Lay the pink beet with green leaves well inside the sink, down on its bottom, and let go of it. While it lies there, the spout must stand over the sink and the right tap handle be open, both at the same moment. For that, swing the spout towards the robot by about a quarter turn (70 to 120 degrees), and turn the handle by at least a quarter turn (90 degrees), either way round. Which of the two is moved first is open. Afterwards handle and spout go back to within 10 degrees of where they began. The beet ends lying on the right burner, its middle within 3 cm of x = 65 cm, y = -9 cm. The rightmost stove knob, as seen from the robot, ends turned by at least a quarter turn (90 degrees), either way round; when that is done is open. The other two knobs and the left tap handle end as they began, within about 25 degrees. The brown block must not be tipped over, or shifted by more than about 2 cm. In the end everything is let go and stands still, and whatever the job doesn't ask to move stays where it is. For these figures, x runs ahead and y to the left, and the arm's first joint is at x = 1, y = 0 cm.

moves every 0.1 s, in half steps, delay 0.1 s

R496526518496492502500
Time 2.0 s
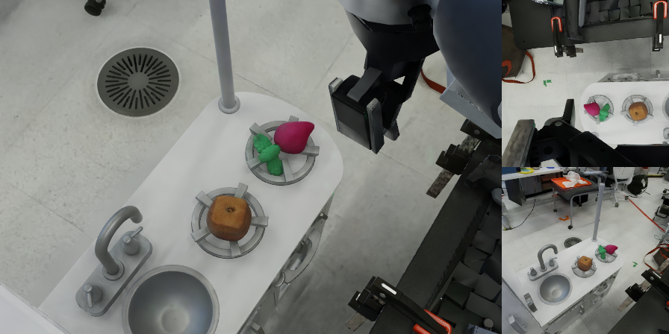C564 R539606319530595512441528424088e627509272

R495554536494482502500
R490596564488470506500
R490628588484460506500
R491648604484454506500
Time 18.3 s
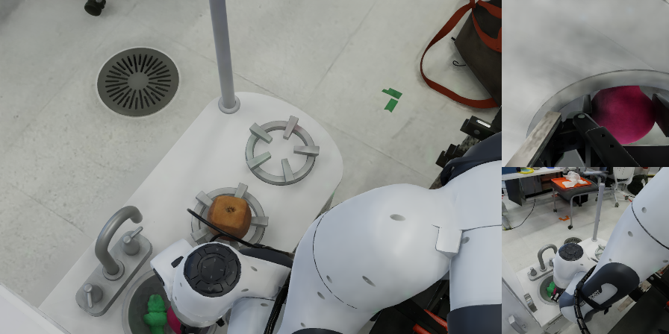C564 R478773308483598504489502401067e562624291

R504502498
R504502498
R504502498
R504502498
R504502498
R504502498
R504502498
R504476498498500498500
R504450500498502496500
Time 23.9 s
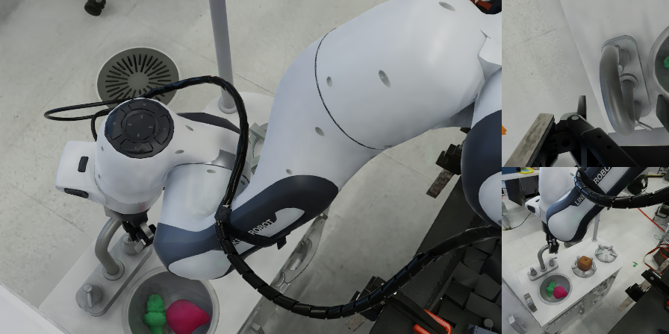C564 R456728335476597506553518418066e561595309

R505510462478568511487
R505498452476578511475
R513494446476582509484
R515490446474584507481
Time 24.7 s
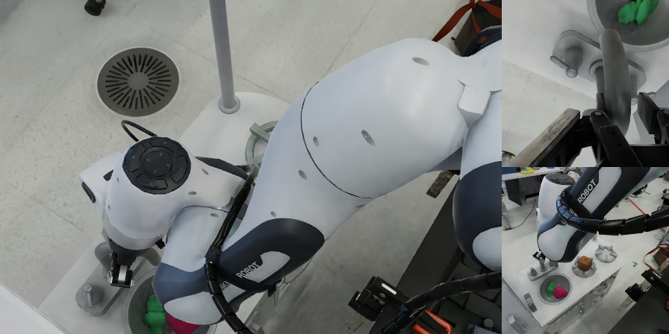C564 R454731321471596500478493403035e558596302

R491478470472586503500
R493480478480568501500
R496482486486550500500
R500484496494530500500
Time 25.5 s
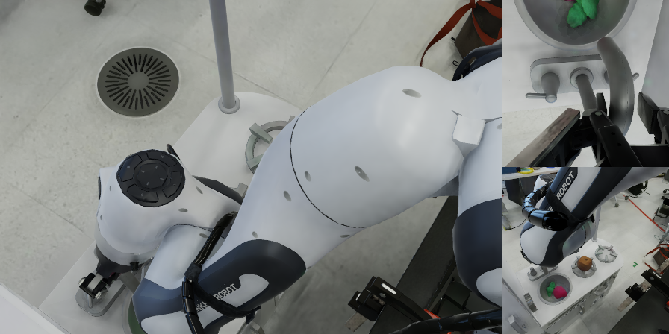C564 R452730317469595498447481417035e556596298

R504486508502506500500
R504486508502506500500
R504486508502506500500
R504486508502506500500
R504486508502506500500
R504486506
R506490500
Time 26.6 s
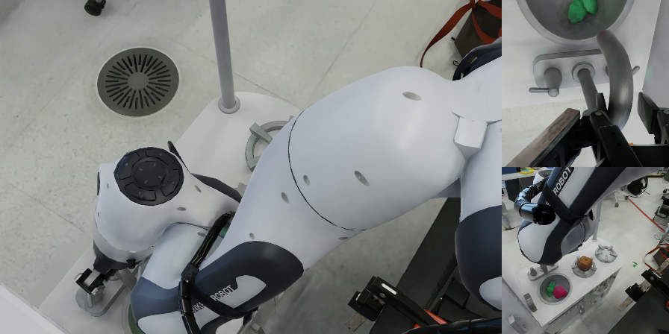C564 R451728318469595500445482419035e556594297

R506502498
R506500498
R506500498
R506500498
R504500498
R504502498
R504502498
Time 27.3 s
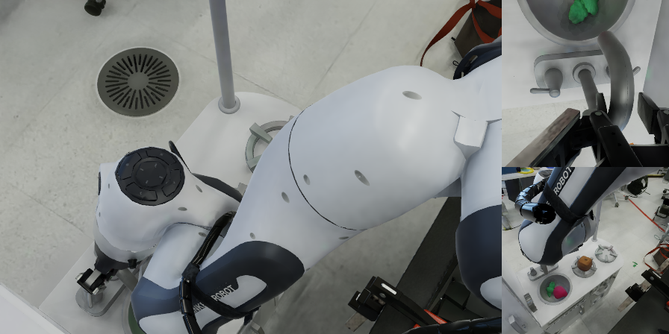C564 R452728318469595500445482419035e556593297

R504502498
R504502498
R510476498500500500506
R518452500500500500506
R534432513506484498512
R549420527512466494507
R555440545522444491506
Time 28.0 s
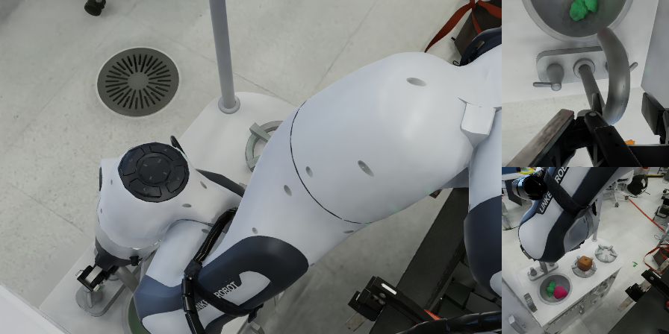C564 R453722319469595501448484416049e556587298

R560466558526426491500
R558494565530416489500
R552514565532412489500
R537526555532410491500
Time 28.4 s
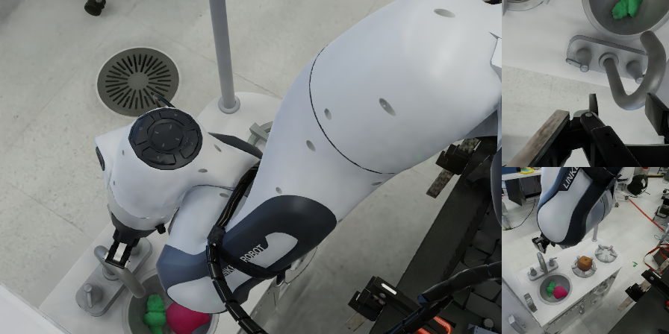C564 R461717329473596505480500402049e559579303

R525532547532408493500
R507542540532408495500
R495556536532408497500
R477574529534408499500
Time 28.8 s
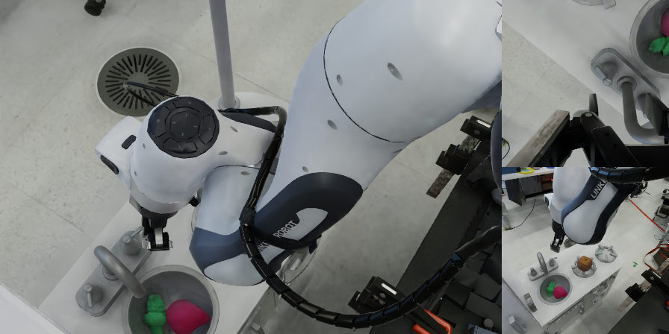C564 R467721336475596510523516404049e560582307

R461588525534408501500
R449604523534416503500
R443616525532424507500
R445612527526448511500
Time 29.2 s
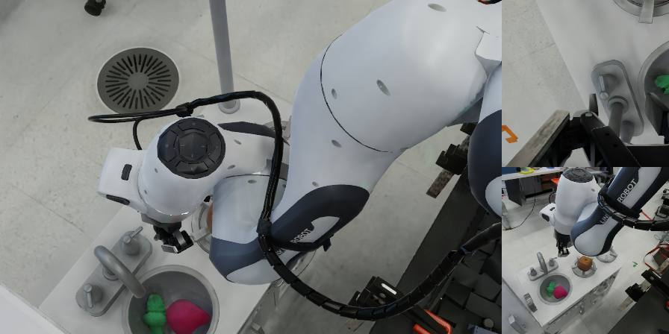C564 R465732337473595513560527425049e561593308

R447604527518468516500
R453588525514482516500
R457572523512486514500
R463552521510490512500
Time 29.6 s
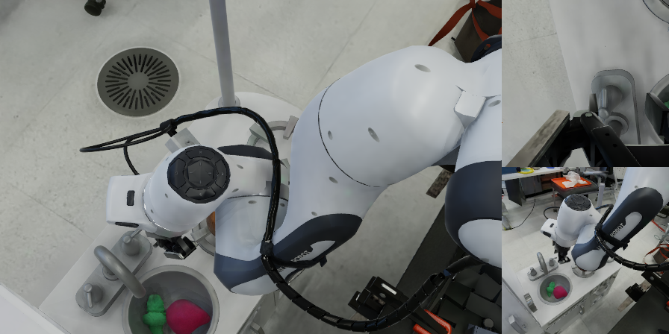C564 R461745339468593515566534433049e562609307

R466536519508492510500
R474522517506494508500
R478514515506494506500
R484510512504494506500
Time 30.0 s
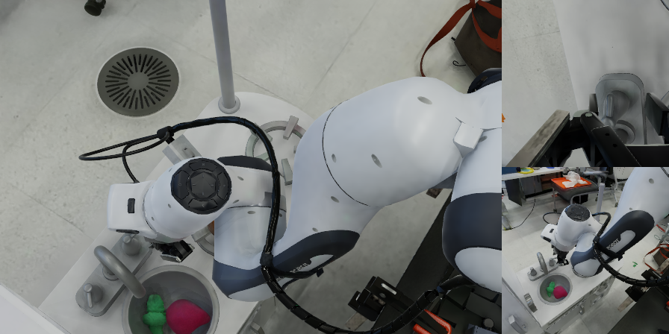C564 R459748339465592516566537435049e564617306

R486510510504494504500
R490510510504494504500
R490512508504494502500
R492512508502494502500
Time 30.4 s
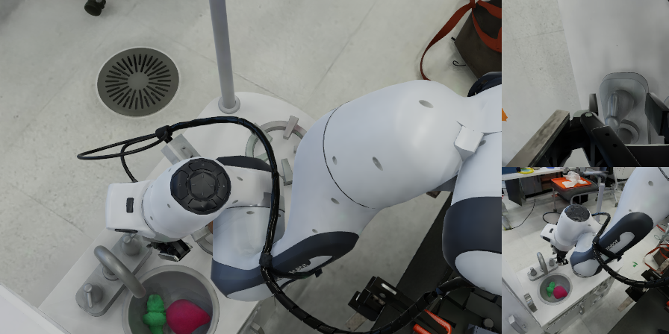C564 R458748340464592517566538435049e564618306

R492512508502494502500
R494512508502496502500
R494512508
R494512508
R494512508
R494510508
R494510508
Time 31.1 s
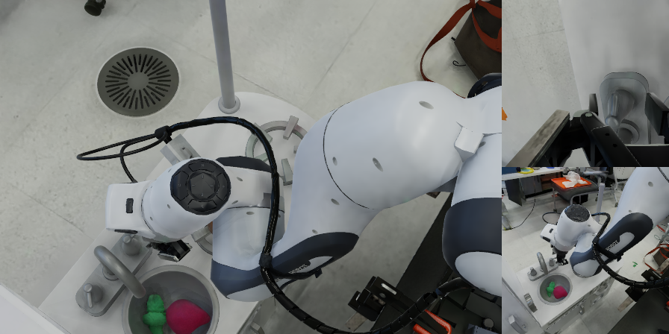C564 R458748340464592517566538435049e564618306

R492508510
R488502510502496504500
R486500510502496504500
R488498510
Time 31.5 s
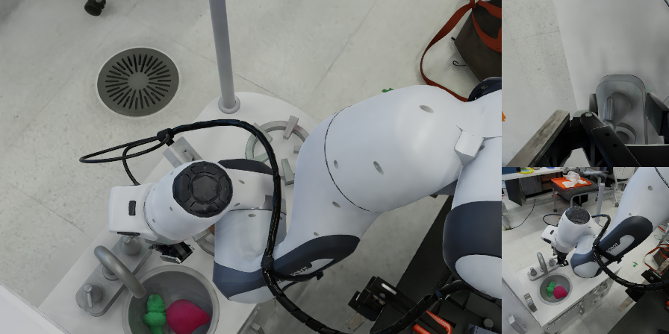C564 R459750339464592517566538435049e565619305

R488498510
R488498510
R488498510
R488498510
R488498510
R488498510
R490500510
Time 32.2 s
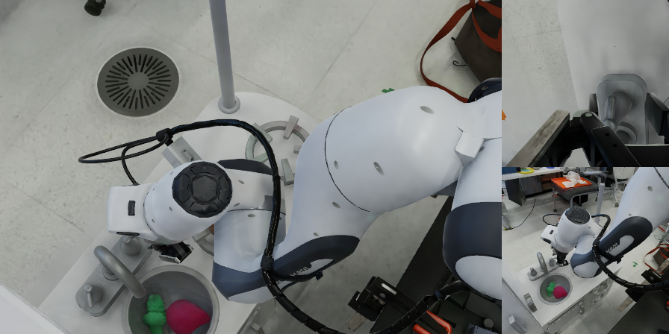C564 R458749340463591517567539436049e565620305

R496502510
R498502508
R500502504
hold
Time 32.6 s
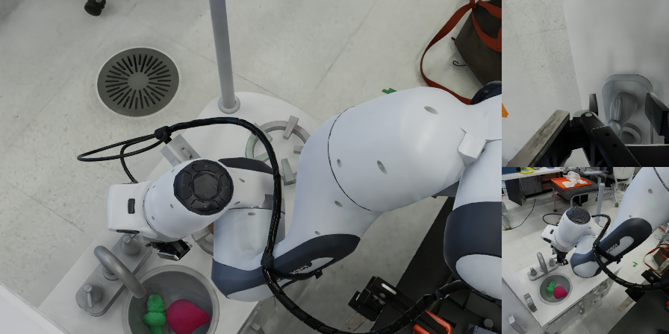C564 R457749341462591517567539437049e566621306

hold
hold
hold
R502498500492512502467
R504498498484524504467
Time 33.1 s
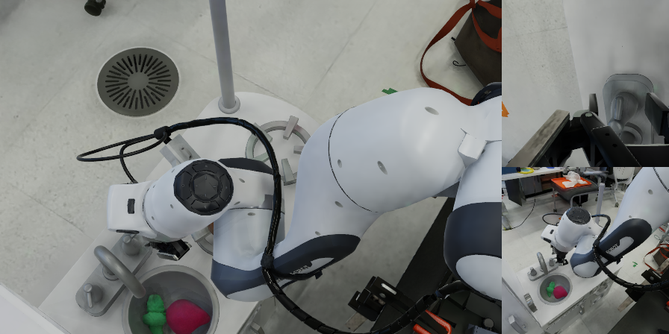C564 R457749340462591517566539436046e566622306

R506498494470546509470
R510500490460562511480
R512500482452570513489
R513500476450574511500
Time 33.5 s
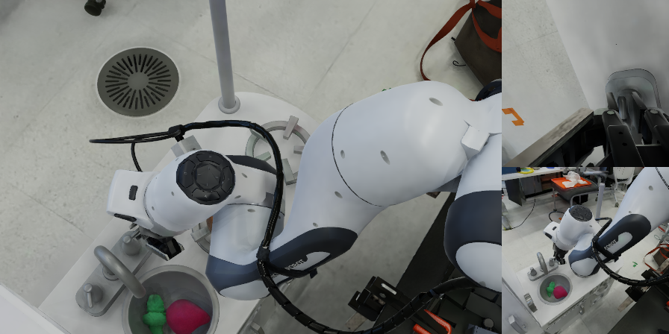C564 R457749340460591511543529415016e567622307

R511500474448576511500
R511498472448578509500
R509496470448578507500
R507496470448578505500
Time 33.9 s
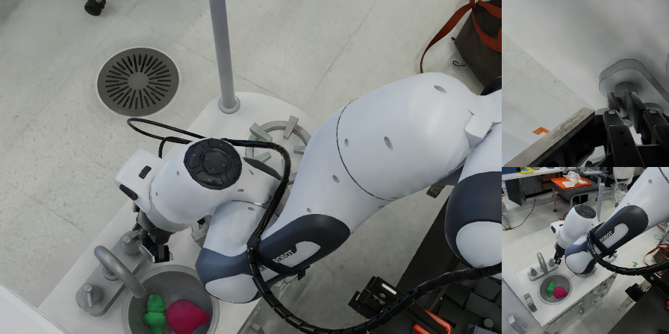C564 R457750339459591505512511401016e567621309

R505496468446576503500
R505496468446576501500
R503496470446576499500
R501496470444576497500
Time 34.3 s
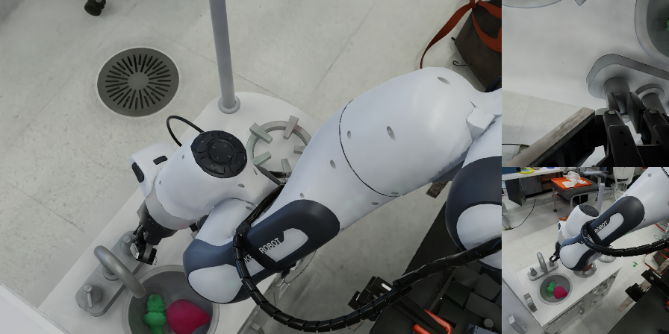C564 R457749336456590497476485404016e568621310

R499496472444576495500
R497498472444576495500e492490494
R495500474444576495500e492494488
R491500474446576495500
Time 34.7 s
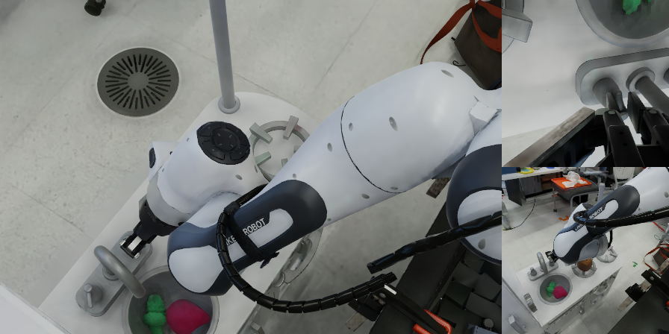C564 R456749334454588490444462427016e568621310

R489498476458560495500
R489500476470544495500
R493502480482528496500
R496504482490516496500
